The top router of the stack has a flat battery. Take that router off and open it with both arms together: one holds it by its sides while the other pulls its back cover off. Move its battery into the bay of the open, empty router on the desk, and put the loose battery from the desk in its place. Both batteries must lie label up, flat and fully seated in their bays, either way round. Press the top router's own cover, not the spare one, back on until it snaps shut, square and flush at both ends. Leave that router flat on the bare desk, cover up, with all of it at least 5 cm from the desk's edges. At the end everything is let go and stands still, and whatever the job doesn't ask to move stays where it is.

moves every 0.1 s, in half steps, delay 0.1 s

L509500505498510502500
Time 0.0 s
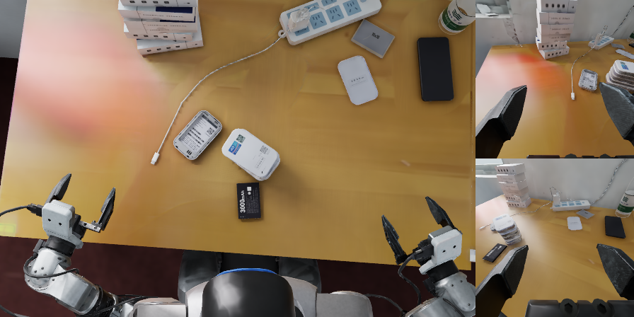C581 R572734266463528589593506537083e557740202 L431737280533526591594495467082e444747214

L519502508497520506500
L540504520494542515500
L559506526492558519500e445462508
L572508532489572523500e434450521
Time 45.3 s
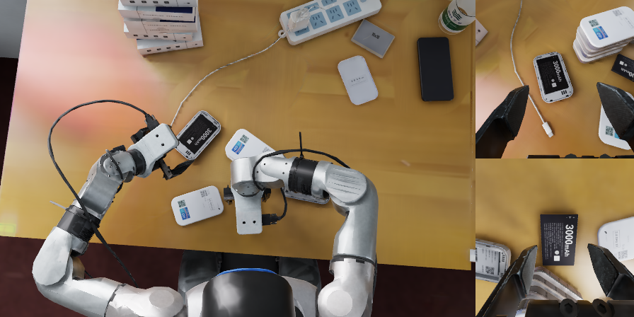C581 R501774271501598480400500494060e542712271 L470759299563567539553499415077e423713240

R506522501
R508514501
R506508501
R506506499
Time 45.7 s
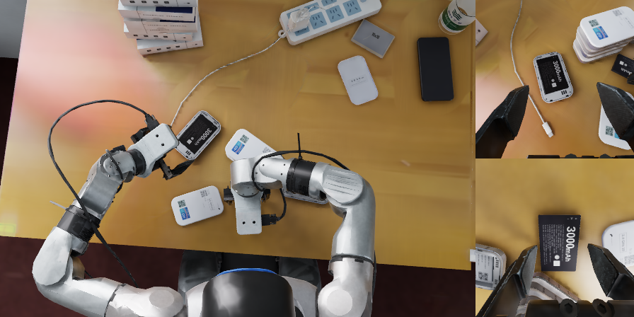C581 R501776271501598480400500494060e542713270 L470759299563567539553499415077e423713240

R506506499
R506506499
R506504499
R504502500
hold
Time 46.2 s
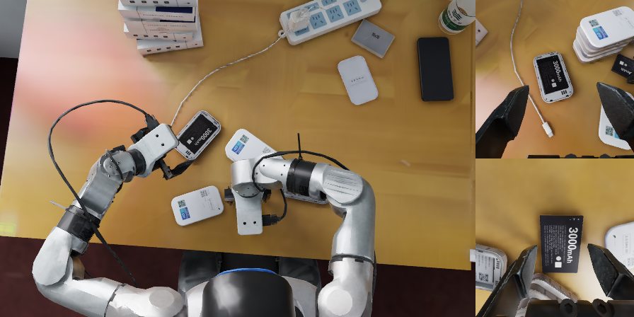C581 R501777271502598480400501494060e542713270 L470759299563567539553499415077e423713240

hold
R502500500500500500474
R500500500500500500474
R500500500500500500485
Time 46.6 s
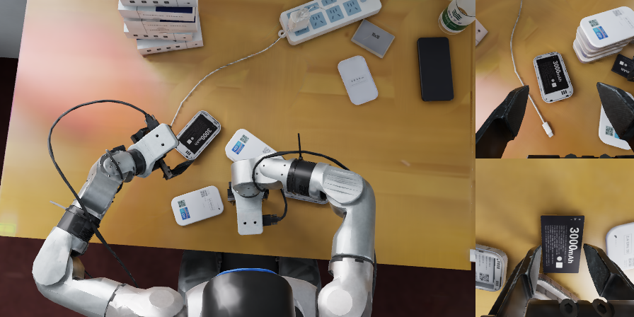C581 R502777271502598480400501494049e542713270 L470759299563567539553499415077e423713240

R500500500500500500487
R500500500500500500487
R500500500500500500487
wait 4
R500496500
R500492500
R497478490
R494464483
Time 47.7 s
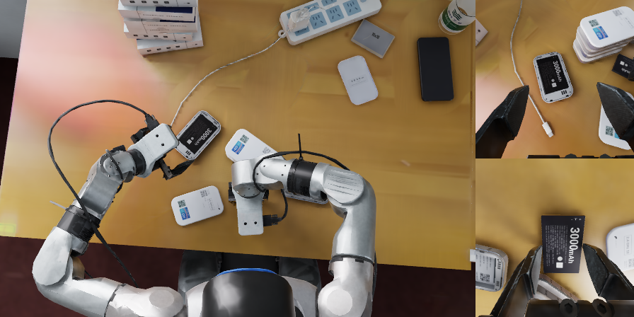C581 R502777271502598481400501493048e543713270 L470759299563567539553499415077e423713240

R505452469492524505490
R518448460485546508490
R532456464477570511490
R534468466471578513490
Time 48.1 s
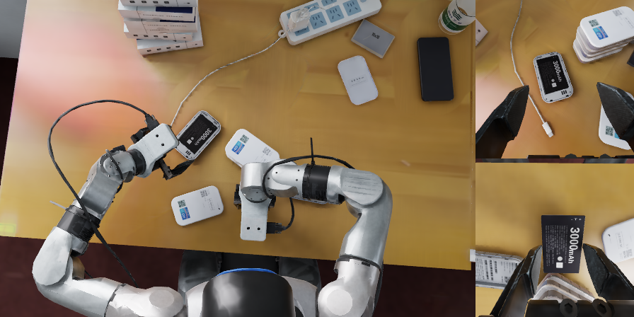C581 R505770267497597477401499511048e550711269 L470759299563567539553499415077e423713240

R540478479473584513490
R541480487477586513490
R542480499485586506490
R541482510488586501490
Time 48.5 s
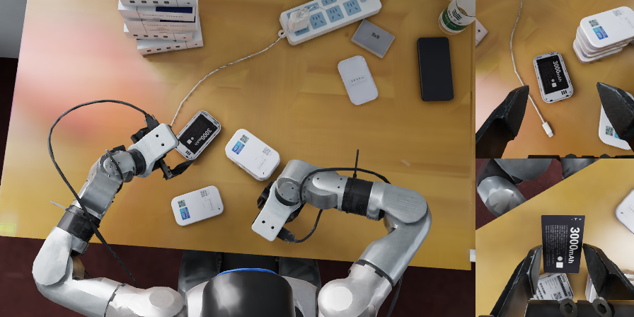C581 R515767264478592469419500559048e565709261 L470759299563567539553499415077e423713240

R541484522495586492490
R546486531498586486490
R547488541502584478490e514496482
R549490547503582472490e504504496
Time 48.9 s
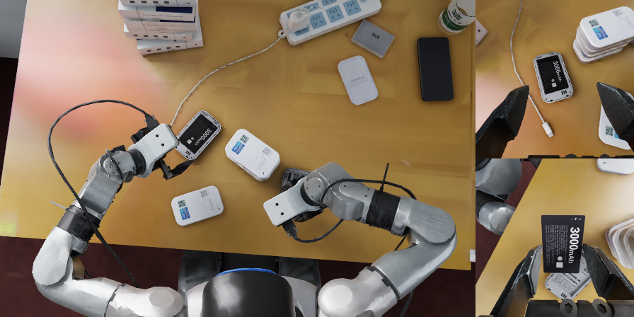C581 R523764268469593482458504591048e573705255 L470759299563567539553499415077e423713240

R548494553507580469490
R550496555508578467490
R543510546507564473490
R538524536506550477490
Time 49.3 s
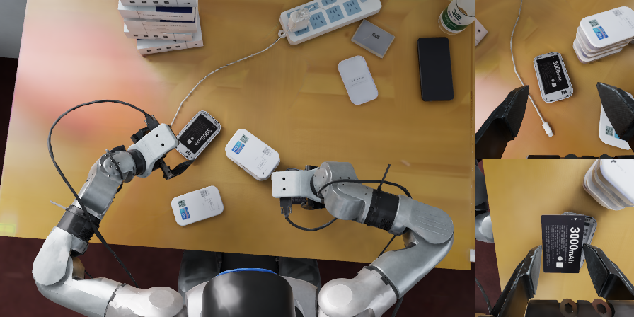C581 R530764276481598496503504600048e572707255 L470759299563567539553499415077e423713240

R525530523505530487490
R513528511501514494490
R507516507502506498490
R503506506
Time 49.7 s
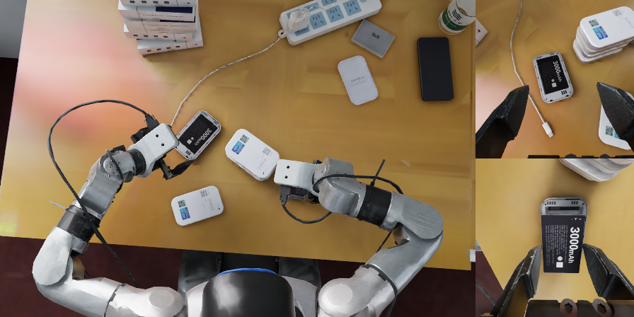C581 R534769279488599500520503598048e570711257 L470759299563567539553499415077e423713240

R503502506
R502500504
R502500504
R502500504
R500500504
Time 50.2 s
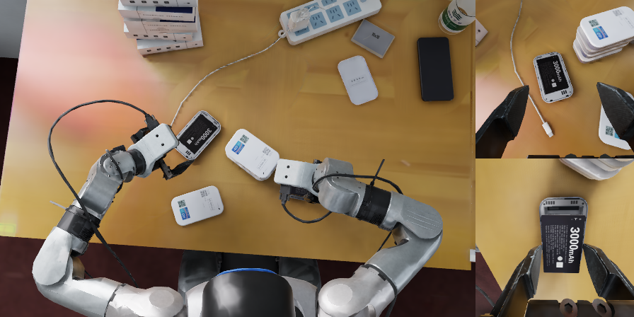C581 R534769279488599500521502598048e570711257 L470759299563567539553499415077e423713240

hold
hold
hold
hold
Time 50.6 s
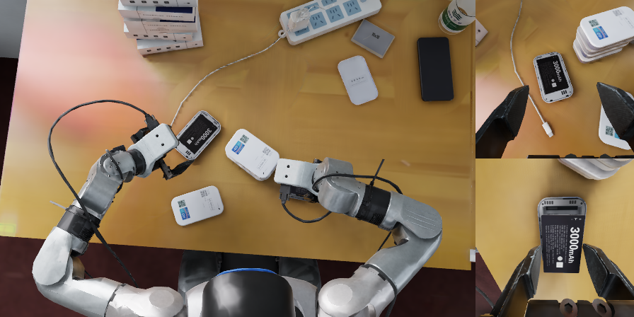C581 R534769279489599501521502598048e569712257 L470759299563567539553499415077e423713240

hold
R496506502
R494510503498498500490
R492514503
R494514503498496500490
R494512505
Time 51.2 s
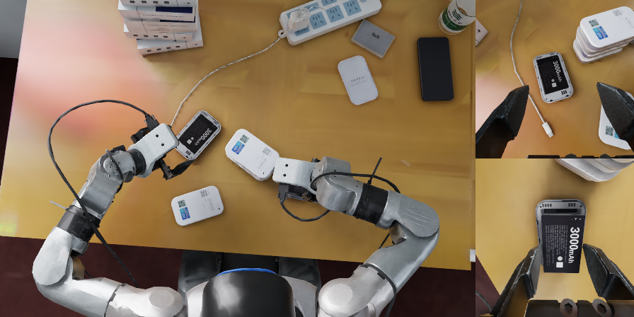C581 R533771280488599500521502598048e569713257 L470759299563567539553499415077e423713240

R498510502
R498506500
R498504498
R500504498
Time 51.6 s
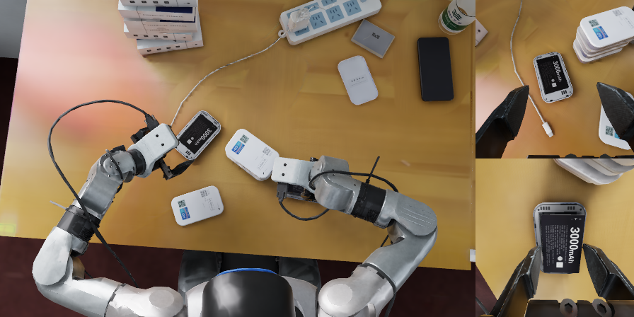C581 R533772281488599500520502598048e568713258 L470759299563567539553499415077e423713240

hold
hold
hold
hold
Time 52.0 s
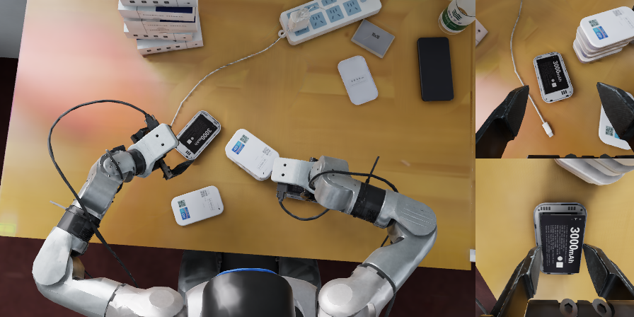C581 R533773281488599500520502598048e568713258 L470759299563567539553499415077e423713240

R500498498500500496490
R502496498499502494490
R502496498499502494490
R502498496499502494490
R498500496
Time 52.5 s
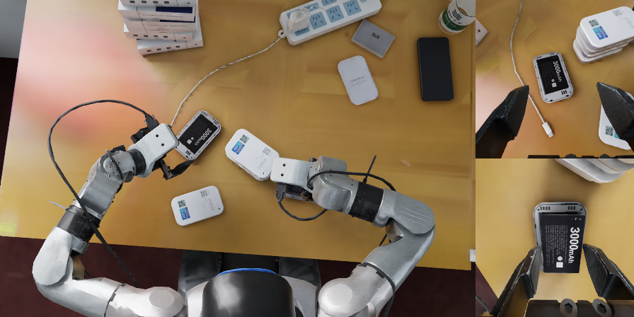C581 R533772280491600500521501598048e567713258 L470759299563567539553499415077e423713240

R498504498
R498506498
R498506496
R500506496
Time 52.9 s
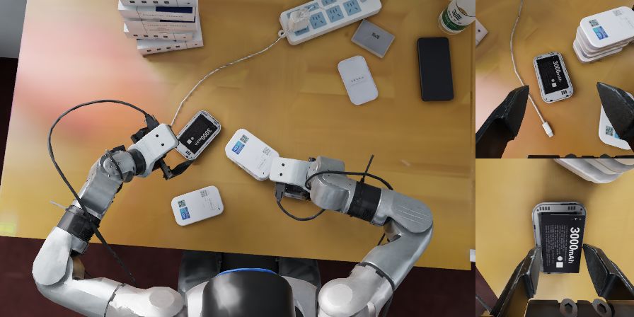C581 R533772281492600501521500598048e567714259 L470759299563567539553499415077e423713240

R499504494
R499504494
R501504494
R501504494
R501504494
R502504496
R502502496
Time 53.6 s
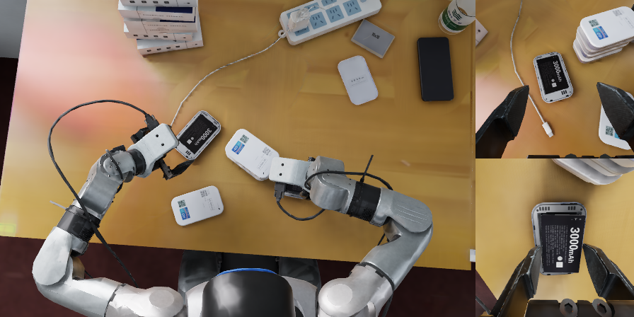C581 R533773281492600502521500598048e567714259 L470759299563567539553499415077e423713240

R502502496
R502502496
R502502496
R500502496
R500502496
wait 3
R500496498492498503490
R500492498486498504490
R502490498482498504490
R502490500486500502490
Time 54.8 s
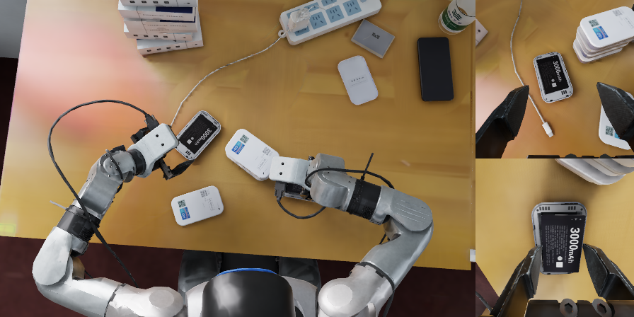C581 R533772281491600497520505598048e566713259 L470759299563567539553499415077e423713240

R500494502492500501490
R500498504
R498500504
R498502504
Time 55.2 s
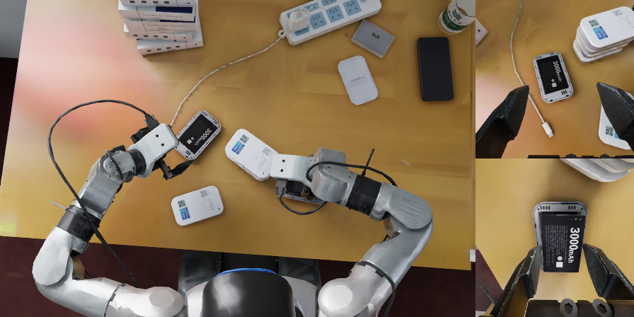C581 R533772280491599492520510598048e566711260 L470759299563567539553499415077e423713240

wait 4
R498500500
R498500498
hold
hold
hold
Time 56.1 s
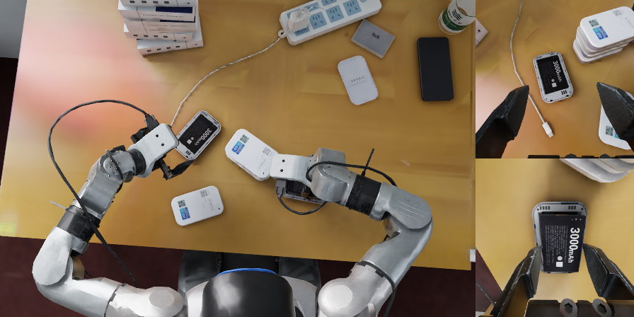C581 R533772280491599492520510598048e566712260 L470759299563567539553499415077e423713240

hold
R498496500498500498490
R500494500497500494490
R502496498495500492490
R502496500495502494490
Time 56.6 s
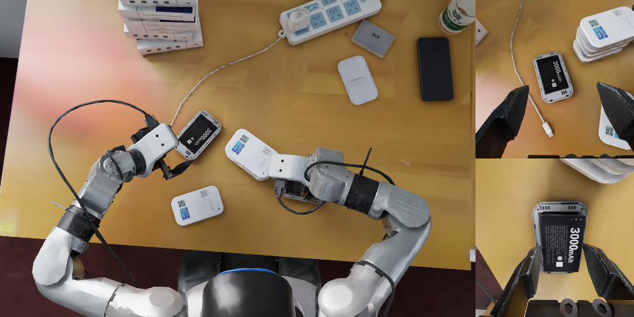C581 R533772280493599491519510598048e565711261 L470759299563567539553499415077e423713240

R502500500
R502504500
R502504500
R502504500
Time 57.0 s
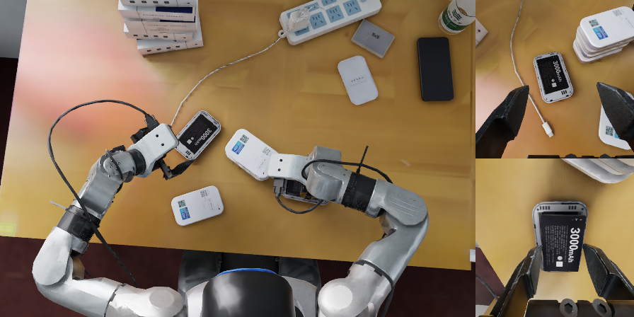C581 R533772280494599489520511597048e564711262 L470759299563567539553499415077e423713240

hold
hold
hold
hold
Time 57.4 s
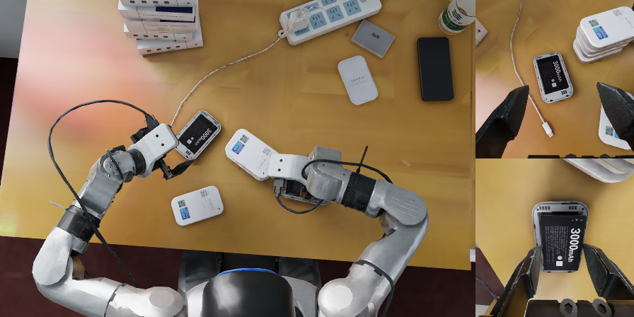C581 R533773280494599489520512597048e564711262 L470759299563567539553499415077e423713240

hold
R500498500497500494490
R500494500495498490490
R502492500495498489490
R502494500495500490490
R502498500497500494490
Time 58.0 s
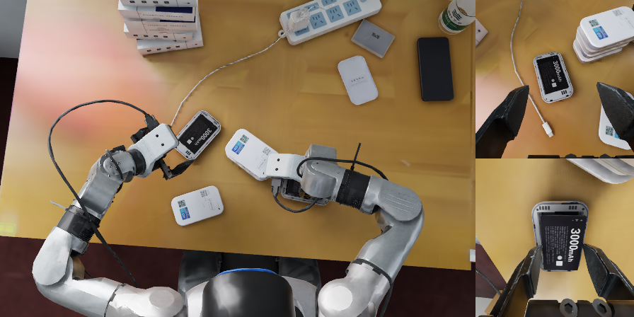C581 R533772280499599486520513597048e562711263 L470759299563567539553499415077e423713240

R502502502
R500504502
R500504502
hold
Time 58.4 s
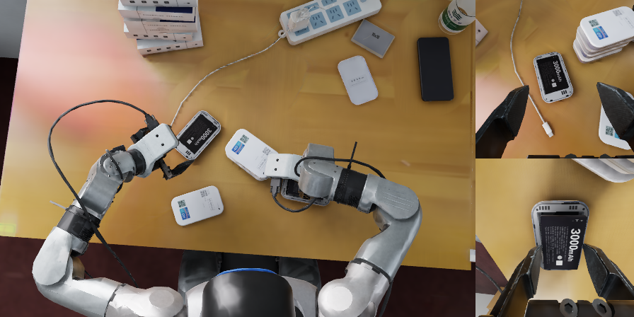C581 R533772280501599486520514597048e561711264 L470759299563567539553499415077e423713240

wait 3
R498498500506498497490
R498494498510498495490
R500492498515498492490
R500490500517498492490
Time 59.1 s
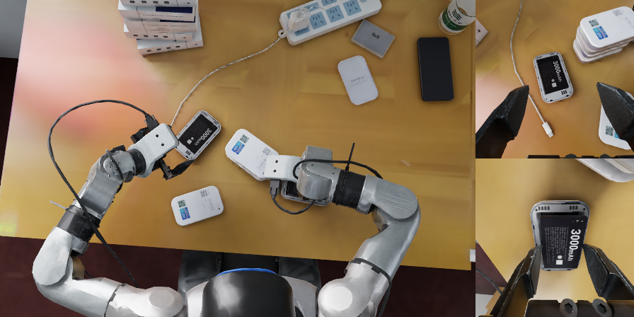C581 R533773279503599489520511597048e561712264 L470759299563567539553499415077e423713240

R498490502517498494490
R496490504517498494490
R495490509514498496490
R494490505506498499490
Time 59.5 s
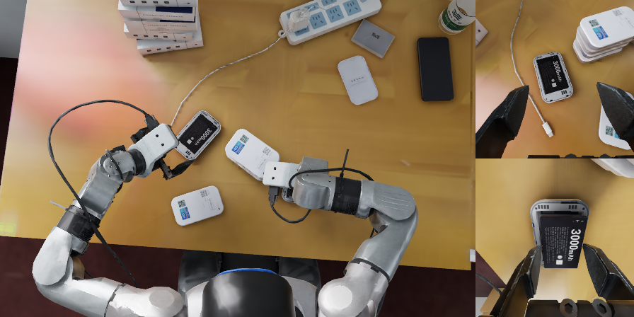C581 R534773278508600496519502598048e560714264 L470759299563567539553499415077e423713240

R493490507
R493490509
R493490509
R493490509
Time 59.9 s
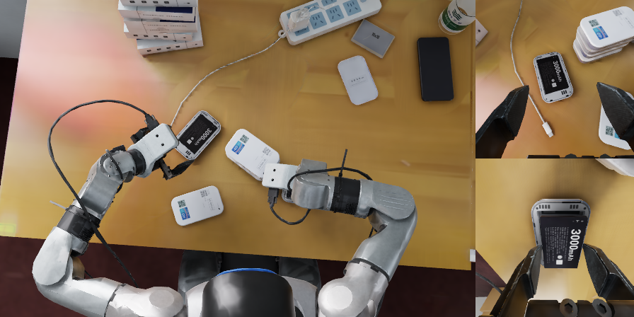C581 R534773278509600497519501598048e560713264 L470759299563567539553499415077e423713240

R495492507
R497494506
R498496504
hold
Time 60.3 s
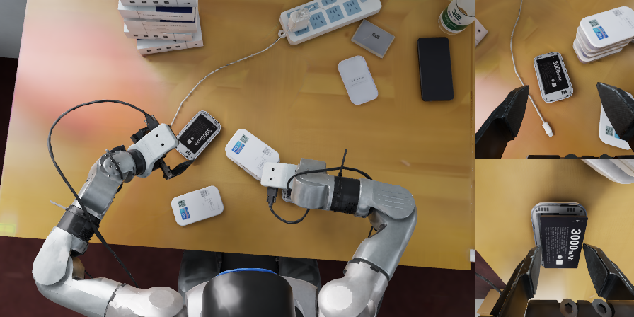C581 R533772278508600498518500598048e560713264 L470759299563567539553499415077e423713240

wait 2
R500500498503500510490
R497500494504500518490
R495500492504500520490
R489500493504498520490
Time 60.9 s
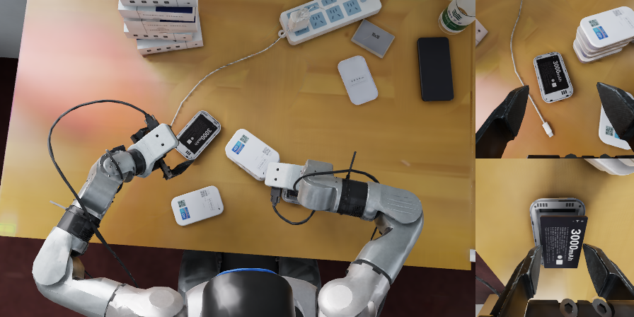C581 R534771278503600500520500598048e563713262 L470759299563567539553499415077e423713240

R492504497503498512490
R496508498501498506490
R496508498e500492502
R498510496e500490504
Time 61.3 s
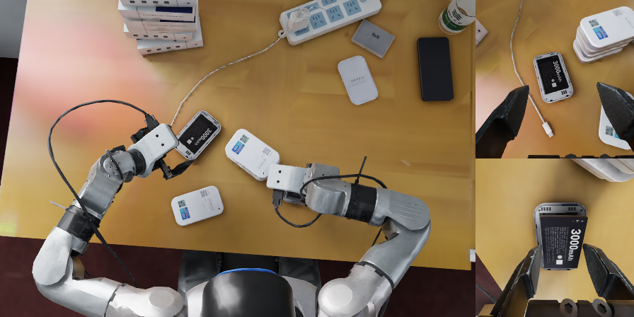C581 R533772278497600502519499598048e566713260 L470759299563567539553499415077e423713240

R499508494
R501506494
R502504496
hold
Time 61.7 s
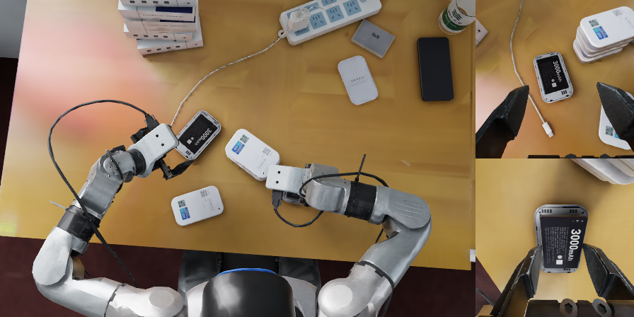C581 R532772278496600501518499598048e565712260 L470759299563567539553499415077e423713240

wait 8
R500504498
R498508498
R502508498
R506504499
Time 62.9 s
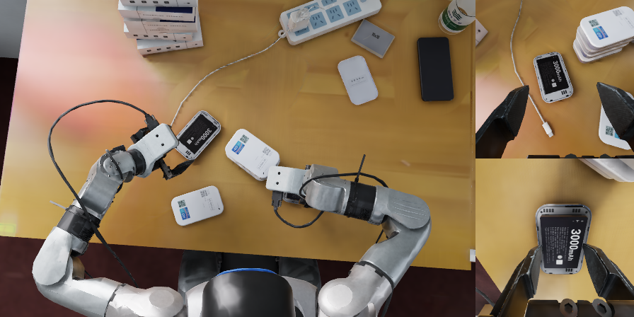C581 R533773277497600500519500598048e565712260 L470759299563567539553499415077e423713240

R506502499
R506500501
hold
hold
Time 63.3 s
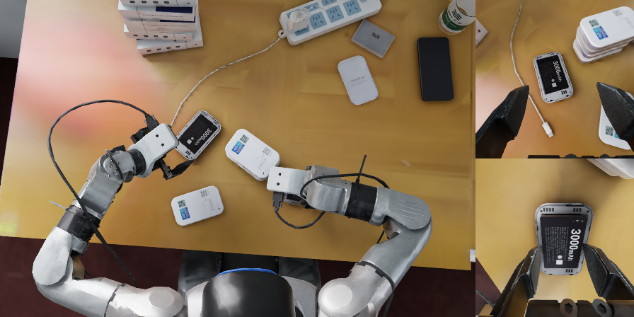C581 R533774277496600500519501598048e566713260 L470759299563567539553499415077e423713240

R502498504
R502498504
R502498504
hold
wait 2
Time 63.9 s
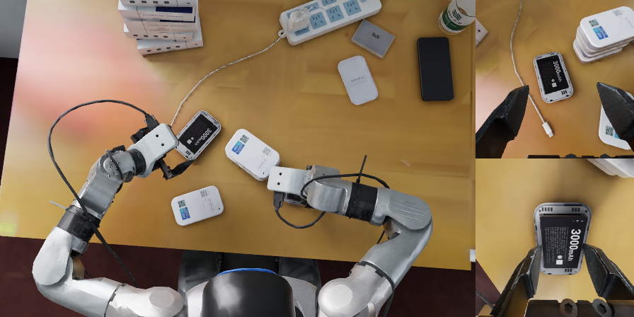C581 R533774277496600501519500598048e566712260 L470759299563567539553499415077e423713240

hold
R500500500500500500514
R500500500500500500507
hold
hold
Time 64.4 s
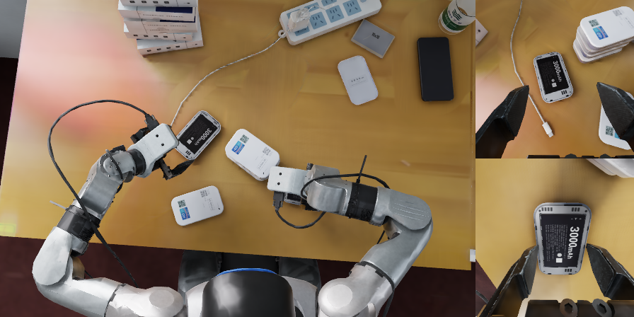C581 R533774277497600501519500598056e566712260 L470759299563567539553499415077e423713240

hold
hold
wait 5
R500496500500500500520 L490500499503500494500
R500492500500500502520 L478500498505500489500
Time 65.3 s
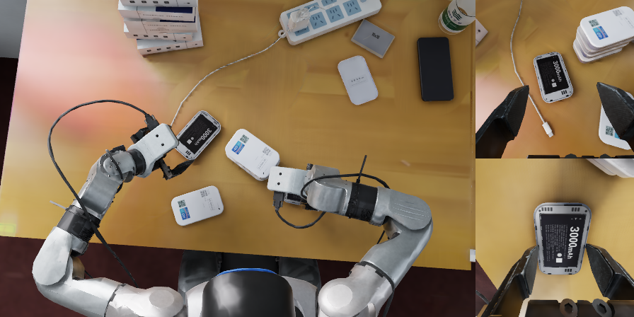C581 R533774277497600501519500598059e566712260 L469759299563567539553499415077e423713239

R500476500500500502513 L452496499514500478500
R498464500 L432490503521498472500
R467442494499494506500 L430488506525498469500
R442428488497488510500 L435482509525498471500
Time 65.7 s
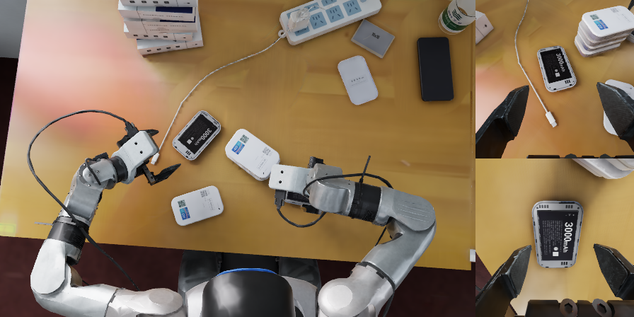C581 R533769278496600503518498598075e566710260 L461760298570557543554497416077e422715235

R414422483498480516500e458468539 L456482507520500478500
R403428481498476518500e450458540 L466488506512498485500
R393444476494474521500 L484492504507498493500
R388460472492474521500 L492496503
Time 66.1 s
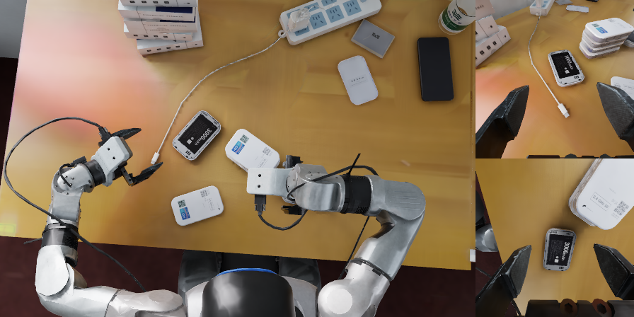C581 R518756277486599503505497600075e559705266 L454759299576544548554499416077e423719234

R383482477492474523500 L498496500
R381498483494474523500 L498496500
R384526487496474523500
R386544492498474522500e437514509
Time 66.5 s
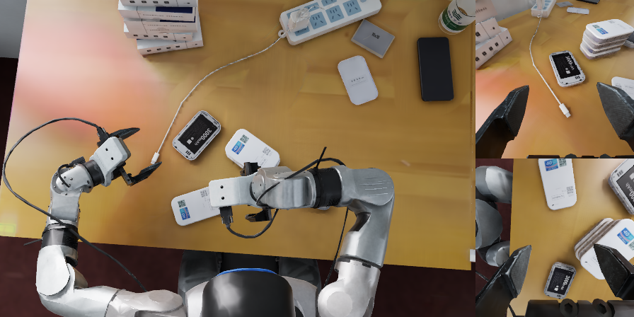C581 R498753272474596496487500599075e547705271 L454758299576543548554499416077e423719234

R395560494498476520500e440524505
R401566495496476519500
R425568496498484514500
R450568500499488510500
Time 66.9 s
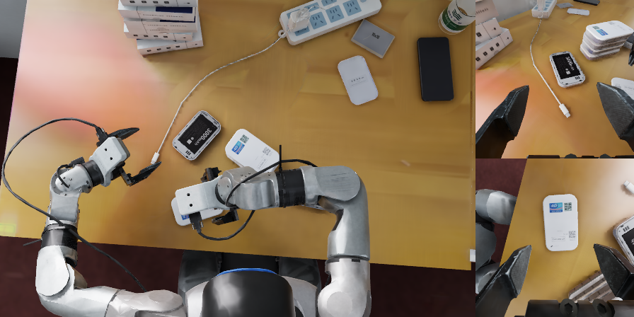C581 R480763270464593490473500596075e537709272 L454758299576542549554499416077e423719233

R476552505501496506500
R486536504
R494518503
R494506497
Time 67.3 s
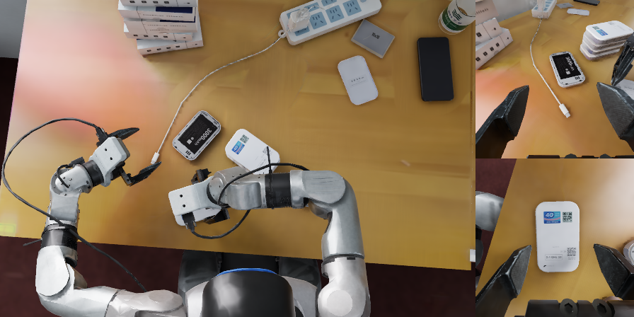C581 R476772271461591489471499596075e533714270 L454758299576542549554499416077e423719233

R496500496
R495500494
R495500494
R495500494
R496500496
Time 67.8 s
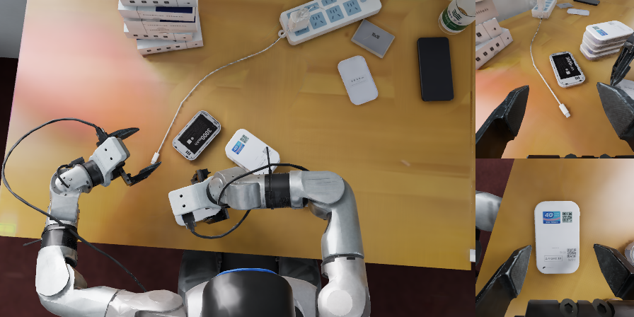C581 R476773271461591489471499596075e533715270 L454758299576542549554499416077e423719233

hold
hold
hold
hold
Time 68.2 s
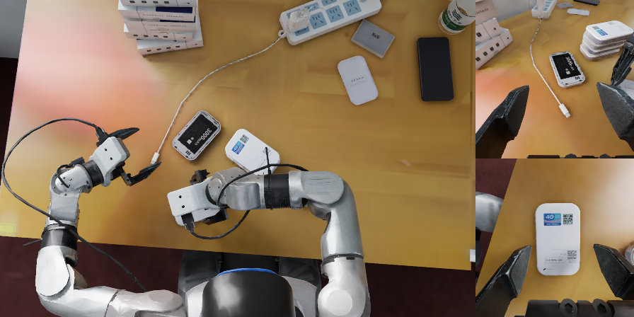C581 R475773270461591488470499595075e533715270 L454758299576542549554499416077e423719233

R500504496
R497510494500498500500
R497520494
R496526496
R498522498
R500516502
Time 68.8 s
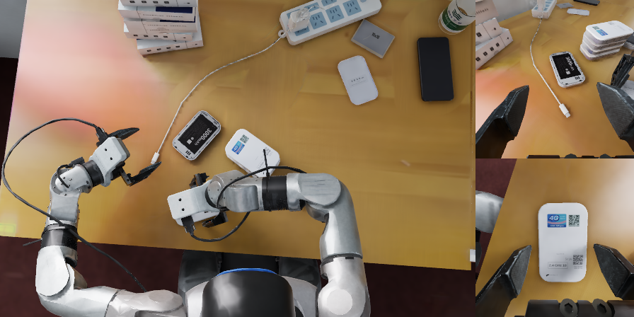C581 R475776269461591487469501595075e532717269 L454758299576542549554499416077e423719233

R500508502
R500504502
hold
hold
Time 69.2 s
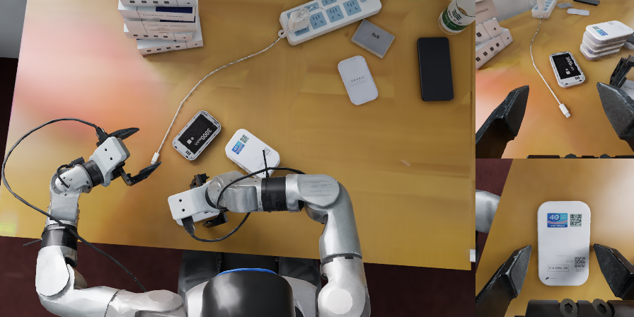C581 R475777269461591487469500595075e532717269 L454758299576542549554499416077e423719233

R500502500500498498475
R500500500500498500475
R502502502500500498485
R500500500500500500488
